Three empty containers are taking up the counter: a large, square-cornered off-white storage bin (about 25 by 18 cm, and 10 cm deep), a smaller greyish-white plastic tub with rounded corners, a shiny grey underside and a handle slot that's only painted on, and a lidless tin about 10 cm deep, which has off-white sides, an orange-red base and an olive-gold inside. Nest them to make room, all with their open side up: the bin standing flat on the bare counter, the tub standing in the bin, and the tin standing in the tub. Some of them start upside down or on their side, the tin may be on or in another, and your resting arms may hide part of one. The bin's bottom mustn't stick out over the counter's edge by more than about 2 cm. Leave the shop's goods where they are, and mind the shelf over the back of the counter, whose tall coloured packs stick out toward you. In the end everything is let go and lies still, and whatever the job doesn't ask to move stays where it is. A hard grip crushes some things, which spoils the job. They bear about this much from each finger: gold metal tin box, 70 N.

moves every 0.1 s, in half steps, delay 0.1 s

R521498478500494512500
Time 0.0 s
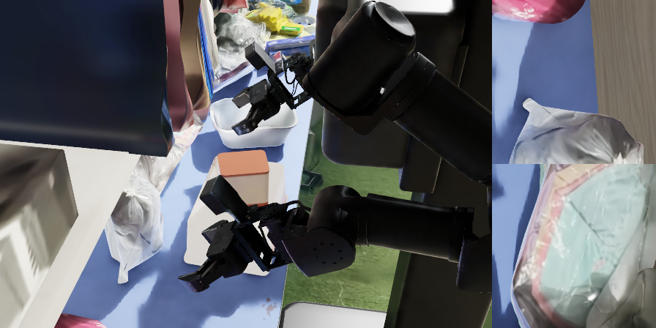C538 R489708556419558500500500600107e615645550 L472707444422557524530500595107e592646410

R542496459498488523500
R557512454496488515500e533446541
R557512454496490515500e521456555
R556506444497484521500
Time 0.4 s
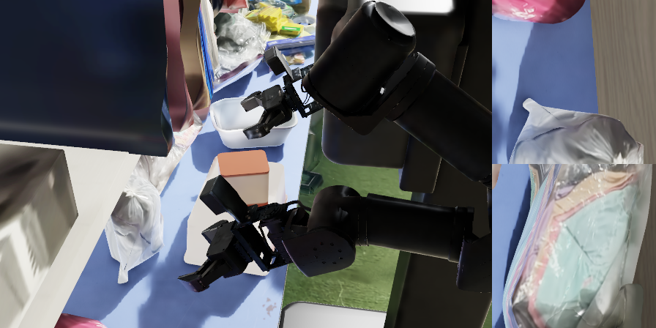C538 R496706548410543493493500600107e619639554 L472707444422557524530500595107e592646410

R553510451499486516500
R548512449496488515500e500492524
R545506442495488519500e494502525
R543508442497488517500
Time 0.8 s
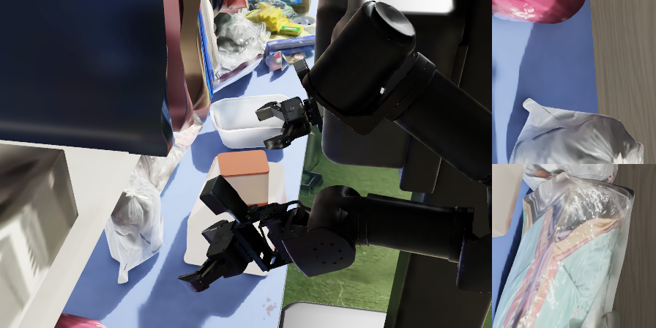C538 R505706537406529484484500599107e620636558 L472707444422557524530500595107e592646410

R537508441496490515500
R534508438497490517500
R534508434495490517500e482530501
R527508433495492517500e476534502
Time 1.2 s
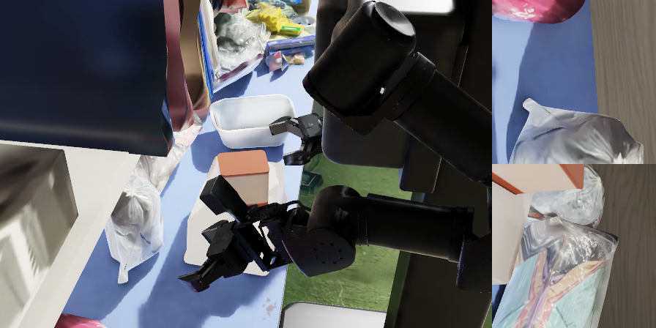C538 R513707525404516478477500597107e618640557 L472707444422557524530500595107e592646410

R525508429497490517500
R519508434496492515500
R511506456495496509500
R502504463497498507500e480524501
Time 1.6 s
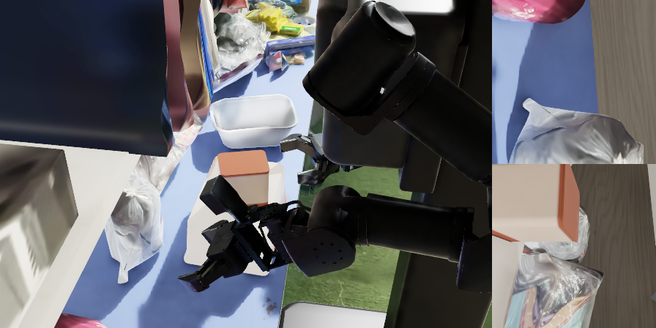C538 R517708513404506472472500596107e614646555 L472707444422557524530500595107e592646410

R500500462497498509500e477526506
R500500462497496509500
R497502470497498507500
R496500476
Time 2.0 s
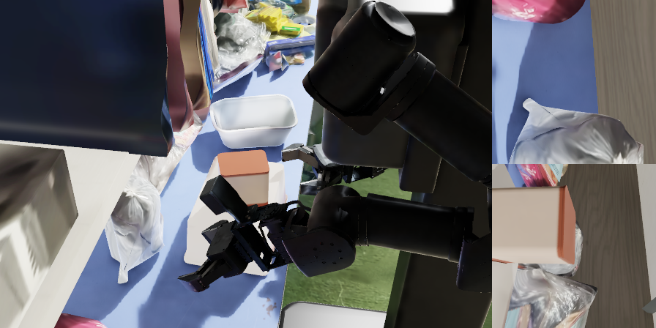C538 R518708506404501471471500596107e610650554 L472707444422557524530500595107e592646410

R497500480499500504500e483516509
R499500484e483516517
R501502482499496504500
R499500484
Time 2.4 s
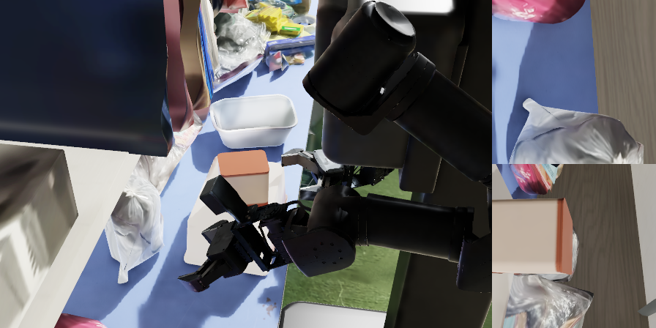C538 R518708503404498471471500596107e608653554 L472707444422557524530500595107e592646410

R498500486
R498500488498500502500
R501502492e488510512
Re490508514
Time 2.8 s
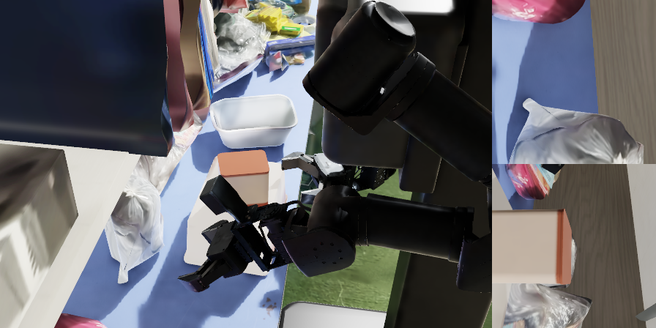C538 R517709501404497471471501596107e607654554 L472707444422557524530500595107e592646410

hold
hold
hold
R474500492501508504500
R451502488499516506500
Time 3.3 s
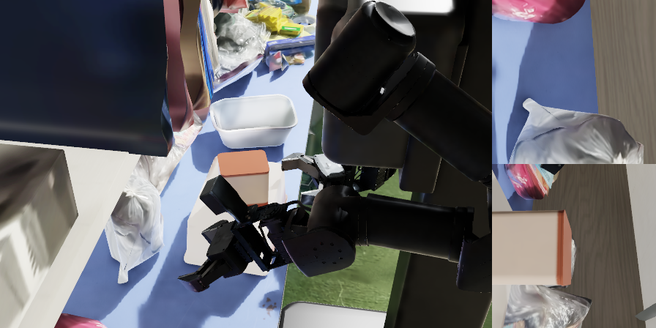C538 R516709500404496472472500596107e605656554 L472707444422557524530500595107e592646410

R458500493499512506500
R465500496499510504500e472522501
R465502498499510504500e469524507
R466498489499506504500
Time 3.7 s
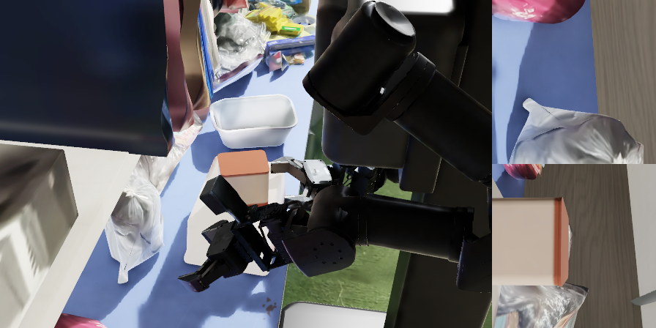C538 R508709499402492481481500598107e601659550 L472707444422557524530500595107e592646410

R477500494
R483498495500506502500
R483500497e478514512
R484500499498504502500e475516518
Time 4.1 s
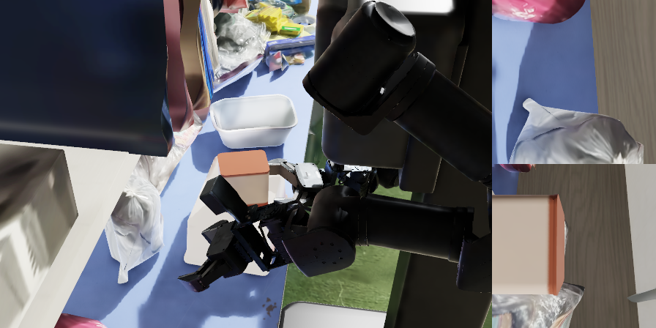C538 R504709498401492485485500599107e597662550 L472707444422557524530500595107e592646410

R485496496
R485498496500502502500
R486500498500504502500
R486500498498506500500e481510509
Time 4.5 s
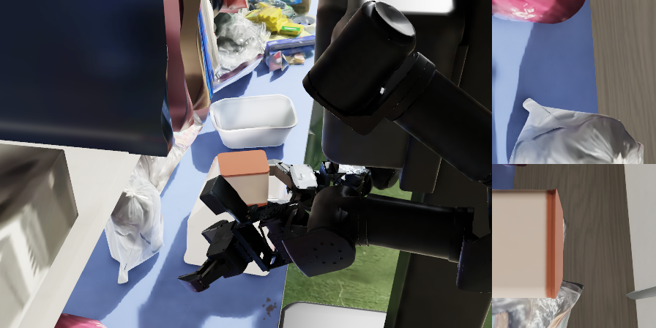C538 R502709497401490486486500599107e594664552 L472707444422557524530500595107e592646410

R492500499e484508515
R497496494
hold
hold
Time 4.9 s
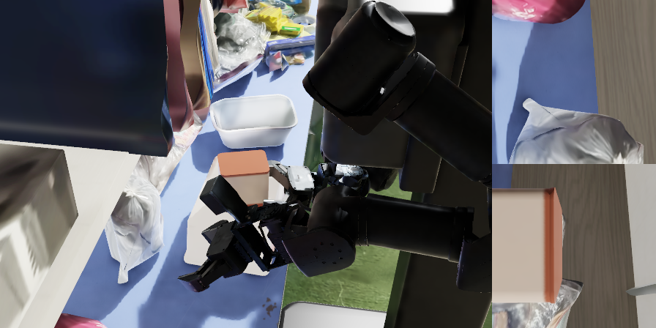C538 R501708497401490488488500599107e592665553 L472707444422557524530500595107e592646410

hold
hold
R500500500500500500460 L503502504489508510460
R500500500500500500460 L507502507481514521460
R500500500500500500460 L516512514479516522460e486478441
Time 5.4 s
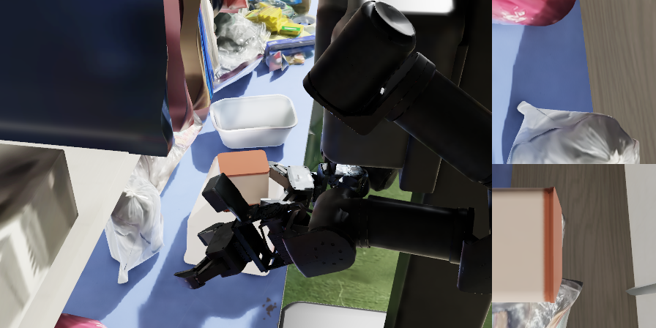C538 R501708497401490488488500599080e592665553 L471706444418552524534510593079e592645407

R500500500500500500460e488504516 L518514513477518520460e480482438
R500500500500500500460e485506521 L517512515477520522460
R500500498502498502460 L516512514477518522460
R500490502500498500460 L516514514477518522463
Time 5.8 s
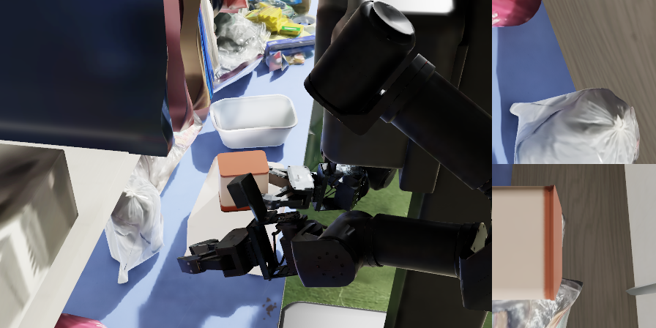C538 R501708497401490488487500599072e591665556 L474707447413541526541533585025e589643399

R503482506 L514508512477518522476
R513480528504494501490 L512508512477516522492
R520482549508490501490 L510508513480516524500
R522490569518494501490 L508508511483514519500
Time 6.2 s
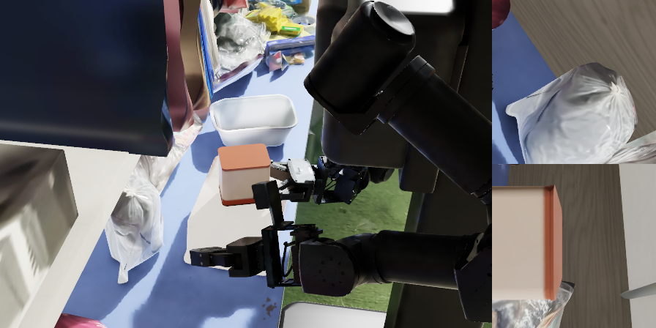C538 R502705502402489483483497599072e594662561 L476708449410530531543553573000e586643395

R524492571524498500490 L507508507485512517500
R522492573524500500490 L506502509486512516500
R516494546514500502490 L503504506491508510500
R514494546516502497490 L503502504491508510500
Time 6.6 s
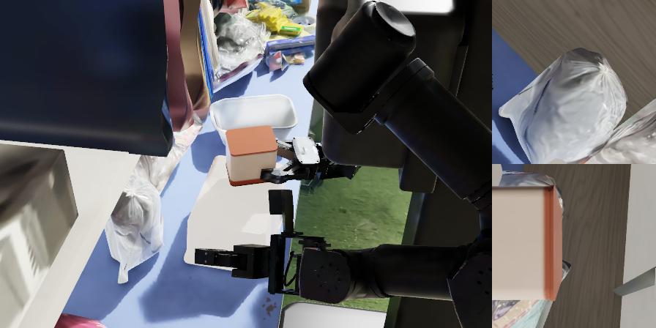C538 R505703515402491480482482597072e598655574 L477709450410524535542564564000e584644393

R514490561519502495490 L505502505486510514500
R518488574523502494490 L505504507486510514500
R514492550515502495490 L503504508491506510500
R512490549515502493490 L503502506491508510500
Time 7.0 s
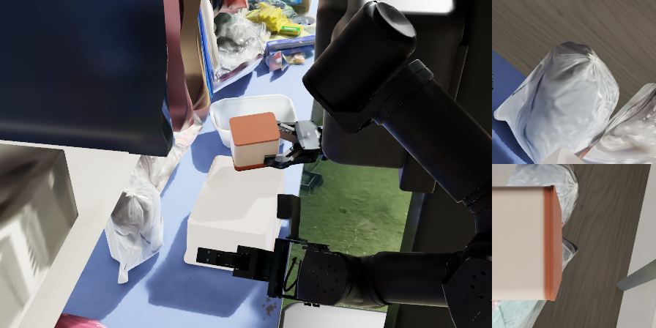C538 R507702526402497480482469594072e601647583 L478710451410519539539573556000e582645392

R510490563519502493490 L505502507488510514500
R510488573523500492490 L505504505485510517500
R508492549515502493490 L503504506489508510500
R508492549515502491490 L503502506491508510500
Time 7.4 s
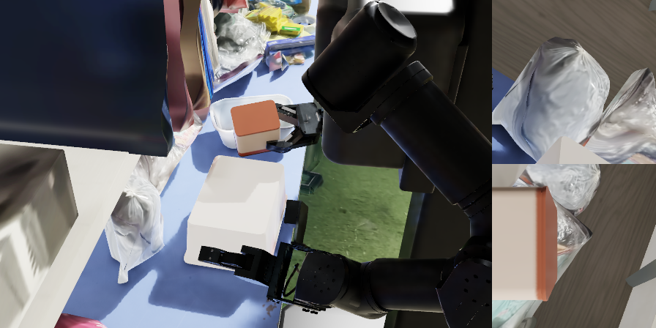C538 R508700538402504481481458589072e601637592 L479710452411514543535581547000e580645391

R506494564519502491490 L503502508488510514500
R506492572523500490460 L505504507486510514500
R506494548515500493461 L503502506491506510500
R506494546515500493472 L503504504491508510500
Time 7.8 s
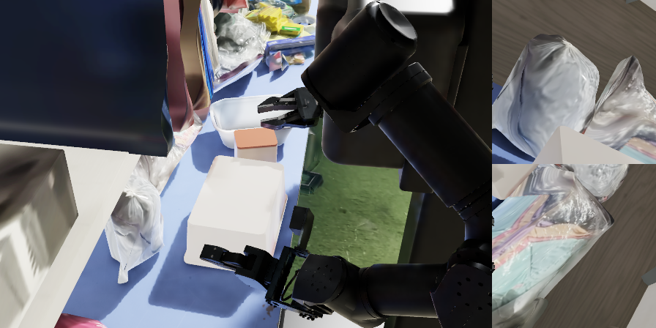C538 R508699550402512482479448583012e599629600 L480710454412510547530587538000e578646390

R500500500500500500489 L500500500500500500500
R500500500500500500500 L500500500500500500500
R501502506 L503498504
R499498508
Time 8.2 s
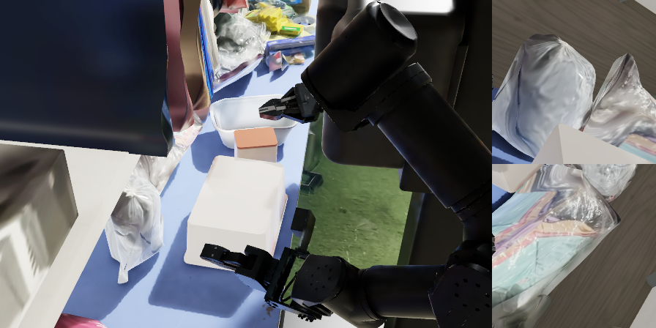C538 R508699553403514483478446581000e598626602 L481710454413509548529589536000e578646390

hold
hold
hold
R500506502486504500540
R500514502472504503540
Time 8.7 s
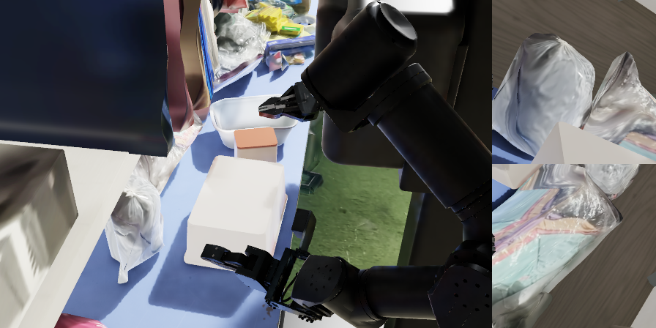C538 R509699553402514483479449583008e598627602 L481710454413509549529589536000e578646390

R498518502468504503540
R497518505470506503540
R496520503470506503540
R496524503468506503540
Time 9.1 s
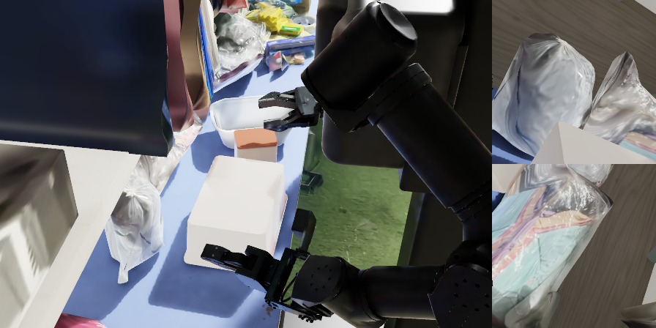C538 R509702553402508484482470594067e598634598 L481710454413509549529589536000e578646390

R495526505470506503533
R494526503474504502519
R496520501480502503508
R496516501486502502500
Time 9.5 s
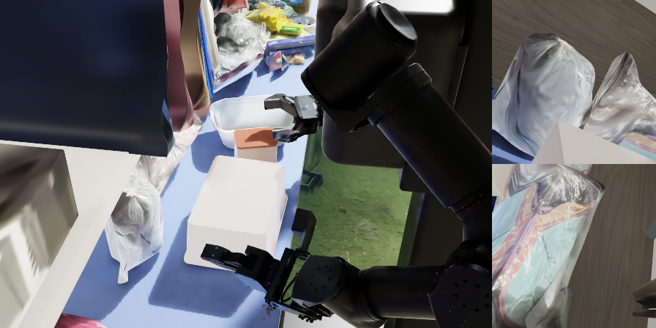C538 R508706554401503485485488598100e596642593 L481710454413509549529589536000e578646390

R496516503488504500500
R498514502488502500500
R498514500488502502500
R496516501490502502500
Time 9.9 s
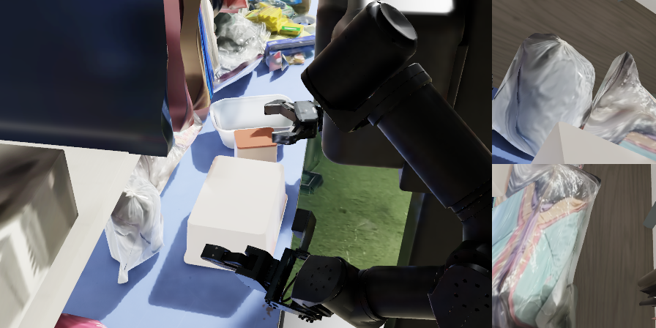C538 R508709555401501486486496599100e595646590 L481710454413509549529589536000e578646390

R498514498492502499500
R498506500
hold
hold
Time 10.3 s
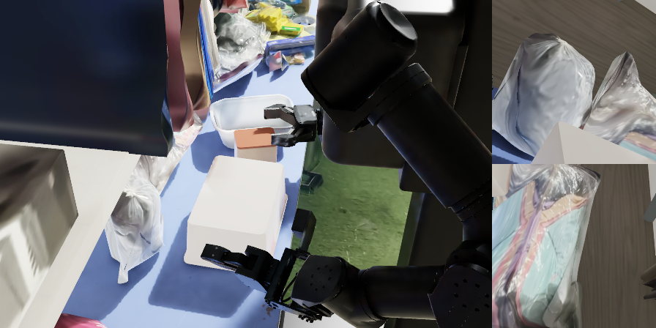C538 R508711555401501487487500599100e594649587 L481710454413509549529589536000e578646390

hold
R518524497500510498500
R538548496500520498500
R531540493499516496500
R516546497499510496500
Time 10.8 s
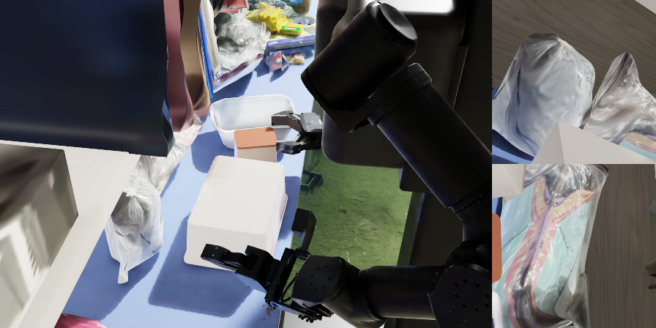C538 R513717554400502496496501600100e595653581 L481710454413509549529589536000e578646390

R514560502499506496500
R512558496
R494548499502498500500
R480542503502494500500
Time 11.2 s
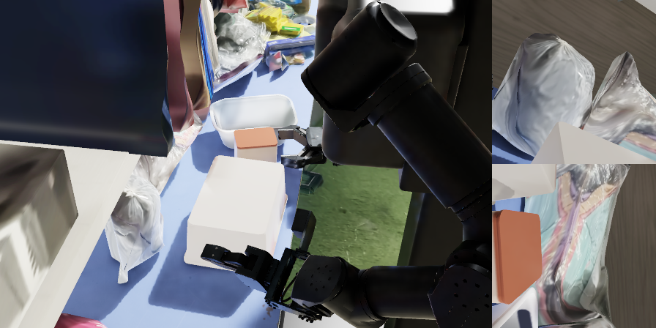C538 R516727554400504497497501600100e591660574 L481710454413509549529589536000e578646390

R479532506500494500500
R476518502500492500500
R475510498500492500500
R478506500500492502500
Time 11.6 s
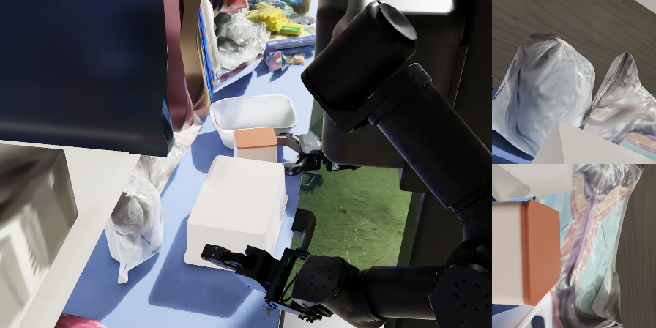C538 R511732555400504492492501600100e584664572 L481710454413509549529589536000e578646390

R482504501502494500500
R484504501502496500500e496502499
R486500500e499502496
R488502502
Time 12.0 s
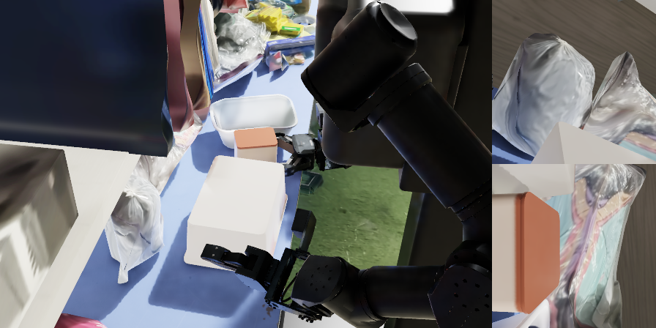C538 R508732555401504489489500599100e582665572 L481710454413509549529589536000e578646390

R488502500500498500500
R490500500
R494500501
hold
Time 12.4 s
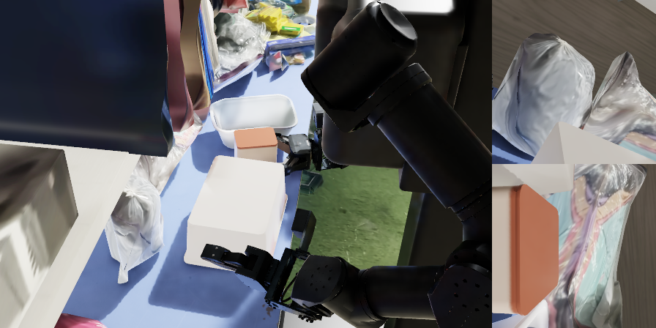C538 R506732555401504488488500599100e581665572 L481710454413509549529589536000e578646390

hold
hold
hold
R500502500500500500460
R500502500500500500460
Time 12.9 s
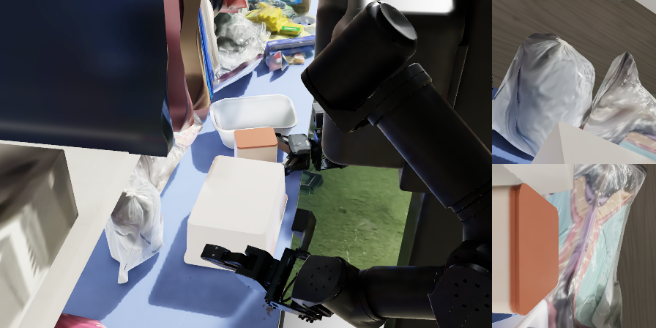C538 R506733555401504488488500599091e581665572 L481710454413509549529589536000e578646390

R500500498500500500460
R500498498500500500460
R500500500500500500460
R502500502500500500460
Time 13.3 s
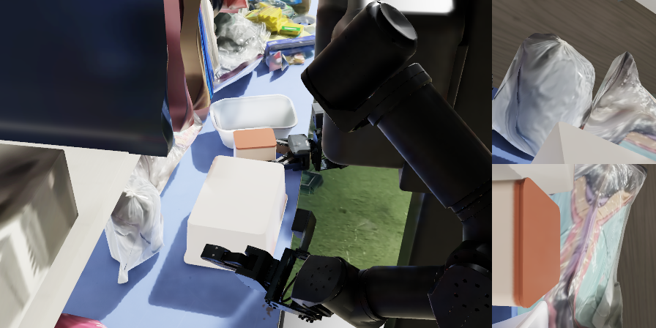C538 R506733555401504488488500599072e581666572 L481710454413509549529589536000e578646390

hold
hold
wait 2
R499486496
R501472494
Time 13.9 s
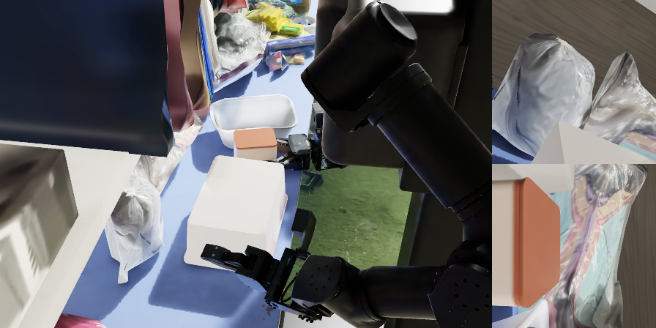C538 R506732554401504488488500599072e583664574 L481710454413509549529589536000e578646390

R506450499502502500490
R508434501506502499490
R508438501
R512438502512500502490
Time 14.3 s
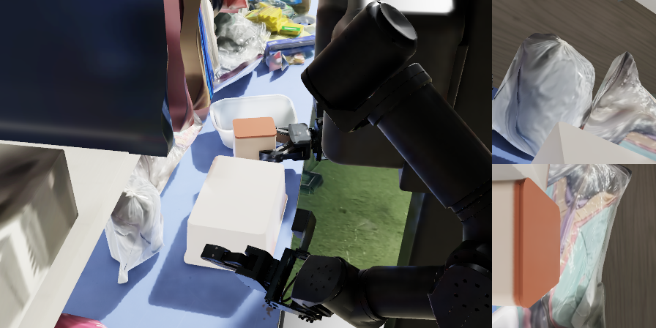C538 R506720554401504489489498599072e590655583 L481710454413509549529589536000e578646390

R514434502521500503490
R513428506520500501490
R517430507529500501490
R522434509537498504490e540426532
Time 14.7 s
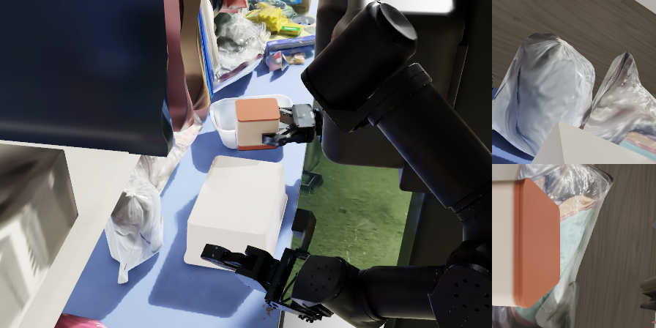C538 R508707554401503490490480597072e597643591 L481710454413509549529589536000e578646390

R515462508558498505490e538442512
R509490507574498506490
R505496505588498508490 L503504504489506510500
R503496504597500510490 L504508510481514521500
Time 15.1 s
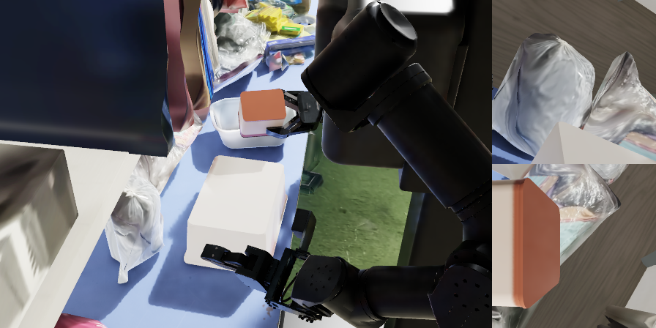C538 R509703555401504488489432572072e604634592 L481710454414508550527591533000e577647390

R503496504601500512490 L504512510480516524500
R503498504601500512490 L502512510478516524500
R503498504603500511490 L504512512478516524500
R502498500603500511490 L504512512480516524500
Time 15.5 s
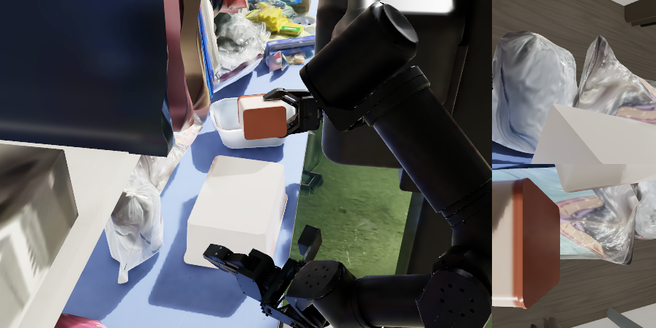C538 R509702555401503488497400502072e610633585 L482713457420501560512598514000e573649389

R502500500601500512490 L504512510477516522500
R502504500603500511490 L502512510478516524500
R500504502599498510490 L504512512480516524500
R501506504595500511490 L504514512478516524500
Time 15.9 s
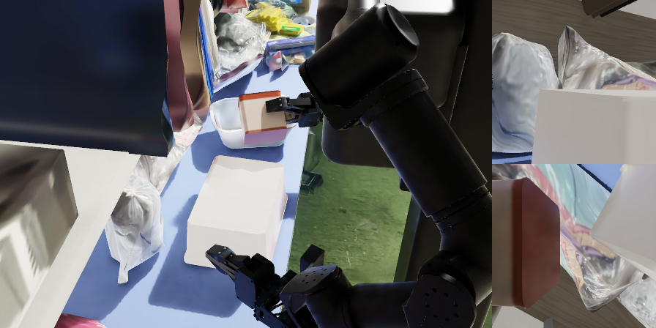C538 R510701554401503488506427432072e613637577 L483715459428498569495600498000e569651388

R496500527570498505490 L504512510478516524500
R494498548544500497490 L502510510480516524500
R490492562537496494490 L502510510481514521500
R491496570531494491490 L502510510483512519500
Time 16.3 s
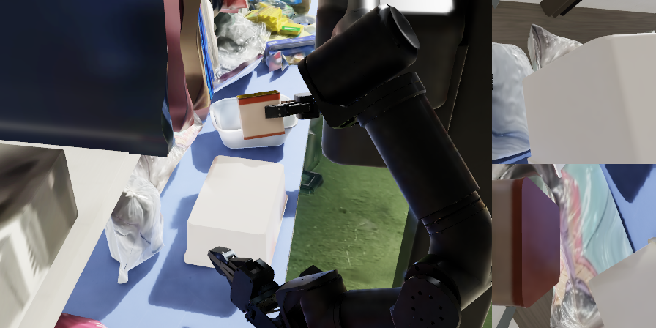C538 R508701561401508488507460408072e613637577 L484717461436498577477596483000e566653388

R494496562525496492490 L503508508486510514500
R494498560523494492490 L503506506486510514500
R494502564525494490490 L503506506485510517500
R491502568525494490490 L501508506486510516500
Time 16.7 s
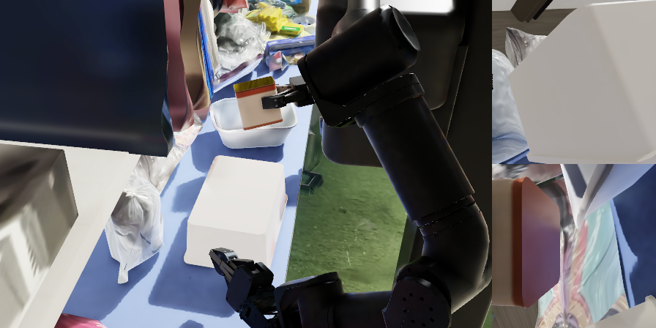C538 R507701575402517487509477403072e611631585 L485719463443500582464590475000e564654388

R496500537513496494490 L501504504493506507500
R497502529513496496490 L501504504493506507500
R497508533517494495490 L503506508490508512500
R496506537517494495490 L501506506490508512500
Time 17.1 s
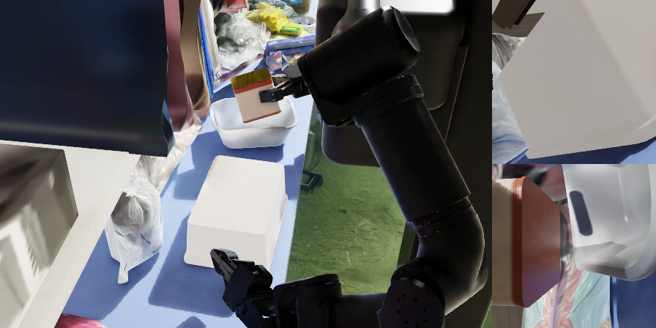C538 R506702582404523486512488401072e609628591 L485720464448501585456585471000e562654388

R497506531513496496490 L501504504491506510500
R499504520510498498490 L500502502495504507500
R500508514508498499490 L503504504493504505500
R500510510506498499490 L503504504493504507500
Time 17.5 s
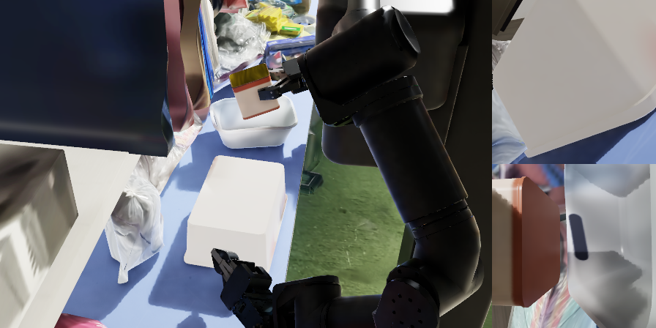C538 R505703586404526486514495401072e608627593 L486721464451503587450581469000e561655388

R498510511506500499490 L501502504493504509500
R498510511 L501504504493504507500
R498510511504498499490 L501504504493504507500
R497510509506498499490 L501504504493506507500
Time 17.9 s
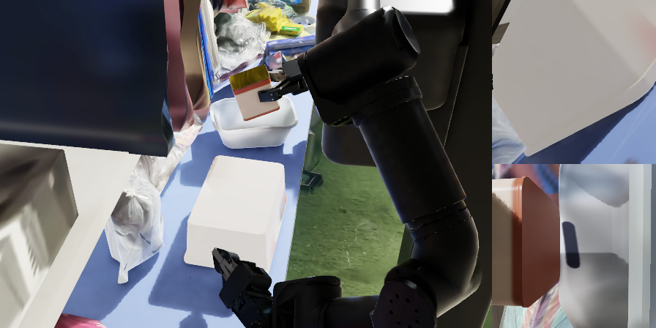C538 R505706588405527486514498401072e607627593 L486721465454505588444576467000e560655387

R499506506 L500504502495504505500
R499502504
hold
hold
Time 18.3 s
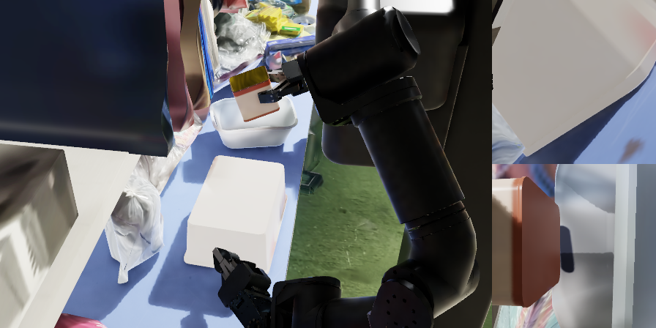C538 R505706589405528486515500401072e607630592 L486722465455506589441574466000e560655387

hold
R498528500
R496548499500500502490
R493550497
R492528499
R492522501
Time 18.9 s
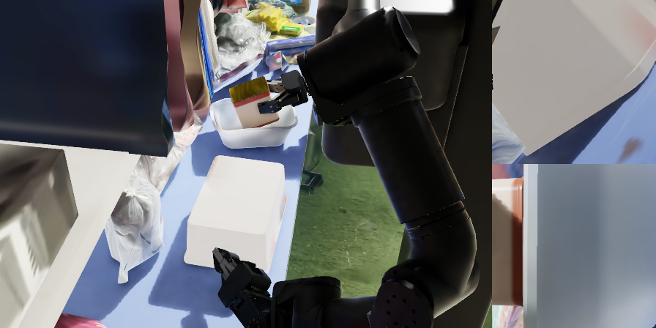C538 R505715588405527486515500401072e605636589 L486722465455506589442574466000e560655387

R492522499
R492524499
R492518499
R496512499
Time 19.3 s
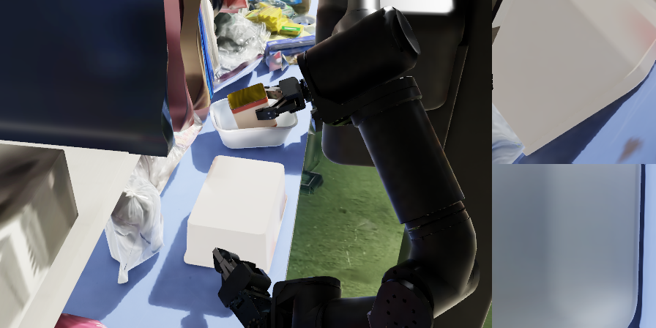C538 R504720589405527486515500401072e603640587 L486722465455506589442574466000e560655387

R496510499
R498512498
R496512499
R498508498
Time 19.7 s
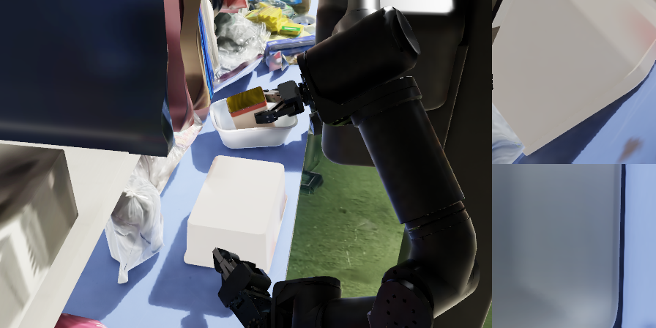C538 R503722589405527486515500401072e602643586 L486722465455506589442574466000e560655387

R498506500
R500508500
R500504498
hold
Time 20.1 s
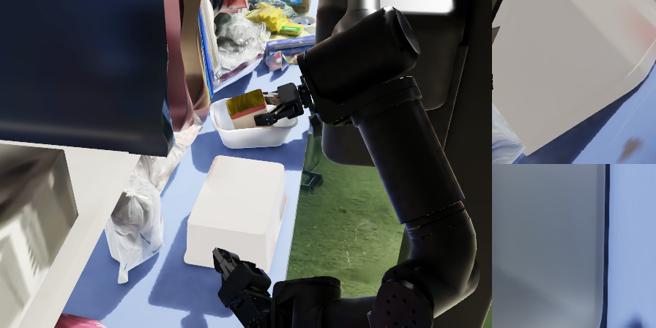C538 R503723589405527486515500401072e601644585 L486722465455506589442574466000e560655387

hold
hold
R500500498498500502514
R500500498498500502514
R500502502500500500512
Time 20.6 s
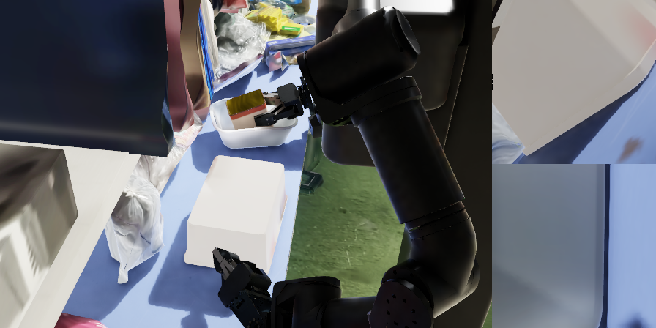C538 R503723588405526486515500401081e601645585 L486722465455506589442574466000e560655387

hold
hold
hold
hold
